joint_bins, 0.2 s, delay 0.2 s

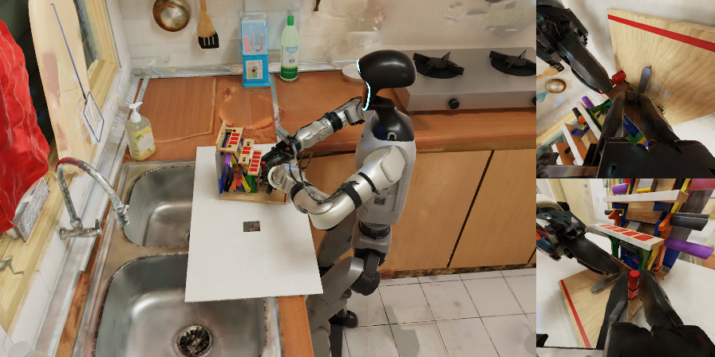R joints -27 -60 49 -10 55 -4 7, 332 -54 57, 67 73 -17, 74 -68 0, 13. L joints -57 52 -66 -12 39 -6 -31, 321 -1 49, 48 -60 -64, -3 72 -70, 15. Camera 143 1033 919, 12 -76 -64, -99 -16 0

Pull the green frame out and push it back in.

128 128 128 129 128 128 129 0 128 128 128 128 128 128 128 0
